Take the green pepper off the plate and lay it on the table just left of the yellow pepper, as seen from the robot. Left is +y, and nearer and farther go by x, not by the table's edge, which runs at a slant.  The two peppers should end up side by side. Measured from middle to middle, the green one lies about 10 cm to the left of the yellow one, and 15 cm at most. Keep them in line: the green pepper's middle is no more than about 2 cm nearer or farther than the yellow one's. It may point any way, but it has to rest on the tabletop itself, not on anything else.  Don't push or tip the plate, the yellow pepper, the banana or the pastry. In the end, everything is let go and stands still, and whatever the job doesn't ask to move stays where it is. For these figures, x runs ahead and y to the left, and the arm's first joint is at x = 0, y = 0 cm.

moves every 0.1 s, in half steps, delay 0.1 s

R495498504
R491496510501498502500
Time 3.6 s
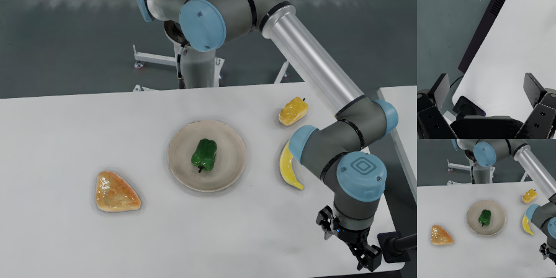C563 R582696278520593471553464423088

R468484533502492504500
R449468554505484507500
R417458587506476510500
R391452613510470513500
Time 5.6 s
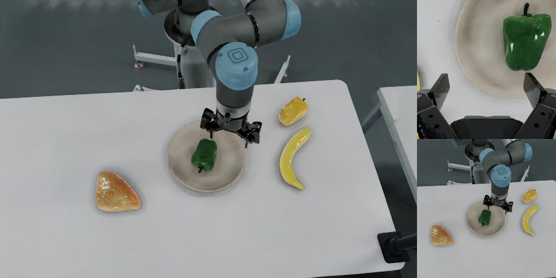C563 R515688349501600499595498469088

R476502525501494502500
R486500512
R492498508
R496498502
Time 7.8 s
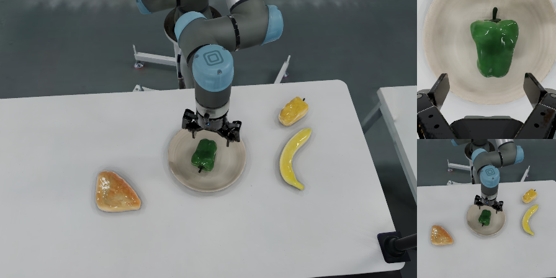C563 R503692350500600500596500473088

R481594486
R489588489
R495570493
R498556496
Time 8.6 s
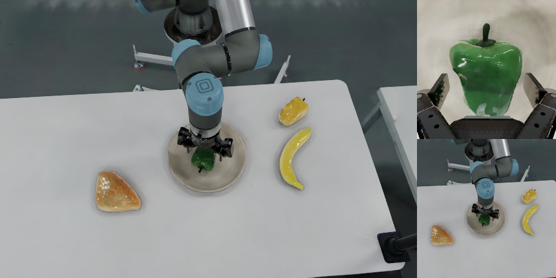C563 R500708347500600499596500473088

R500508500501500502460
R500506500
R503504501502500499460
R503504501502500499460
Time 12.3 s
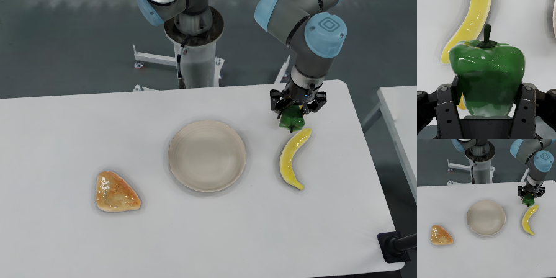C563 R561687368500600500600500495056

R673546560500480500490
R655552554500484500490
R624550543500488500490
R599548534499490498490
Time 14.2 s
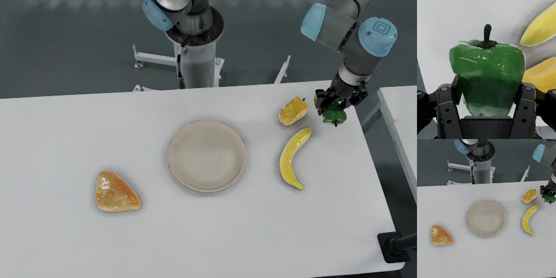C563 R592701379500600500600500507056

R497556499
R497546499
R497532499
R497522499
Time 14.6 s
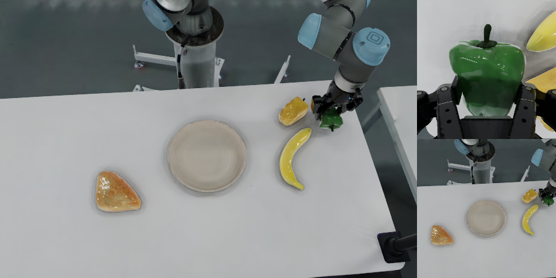C563 R592707379500600500600500507056

R497514499
R497508499
R497504499
hold
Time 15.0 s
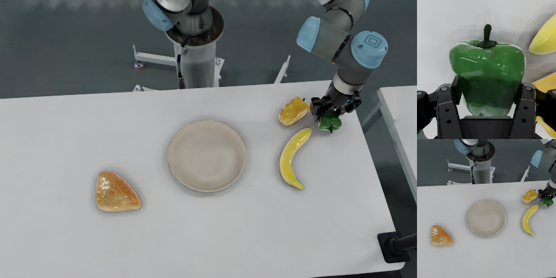C563 R592709379500600500600500507056

hold
R498502501501500502532
R498500501501500502532
R500500500500500500532
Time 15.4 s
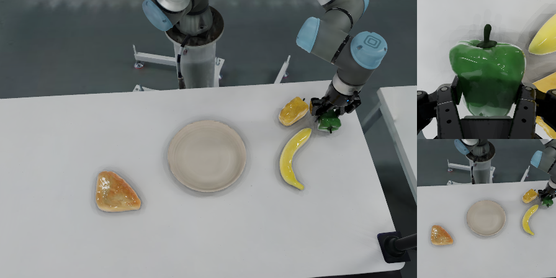C563 R592710379500600500600500507056

R500500500500500500532
R502498499500500500531
R502498499500500500514
hold
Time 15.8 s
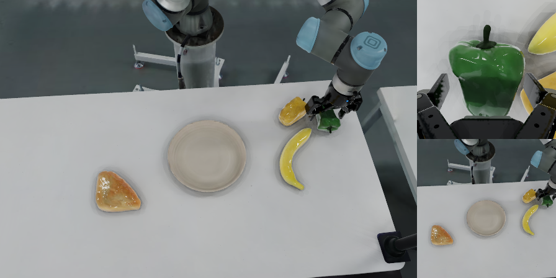C563 R592710379500600500600500507088

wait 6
R500492500
R500482500
R500444500
R501406502
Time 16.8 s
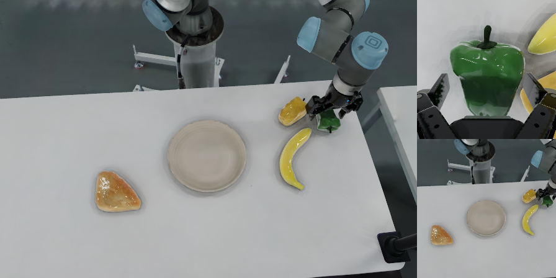C563 R592709379499600500600500507088

R498368510
R495344519
R489350541
R484364561
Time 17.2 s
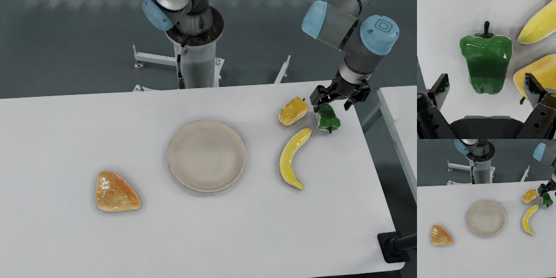C563 R592693380499600500600501507088

R483398568
R483426568
R486456554
R488474540
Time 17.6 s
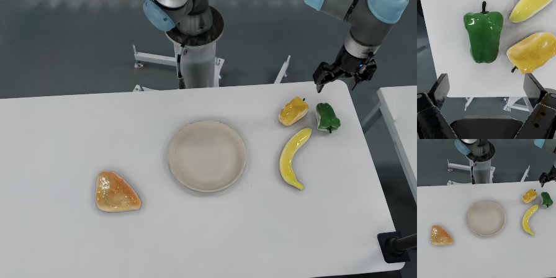C563 R590682387500600500600500507088

R493486525
R495492515
R497496508
R498498505
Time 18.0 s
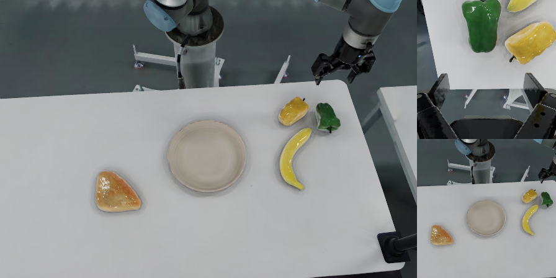C563 R589680390500600500600500507088

R497498503
hold
hold
hold
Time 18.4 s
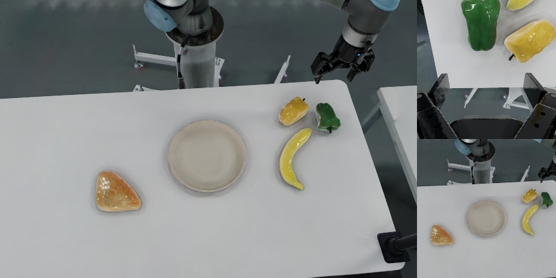C563 R589680391500600500600500507088

hold
hold
hold
hold
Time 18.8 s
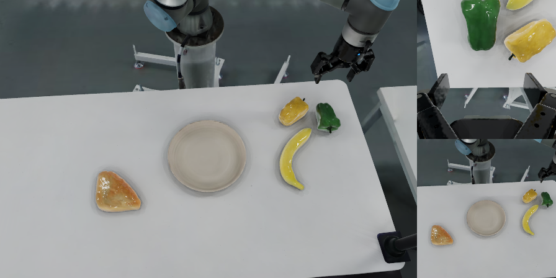C563 R589680391500600500600500507088

hold
hold
hold
hold
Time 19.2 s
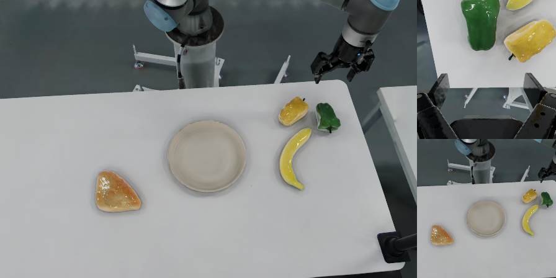C563 R589680391500600500600500507088

hold
hold
hold
hold
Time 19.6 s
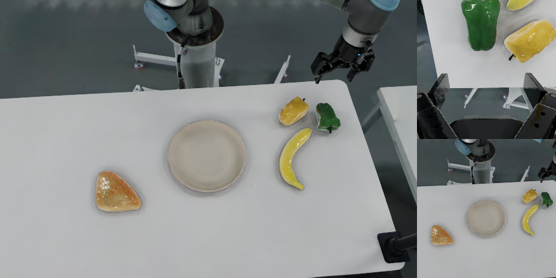C563 R589680391500600500600500507088

done
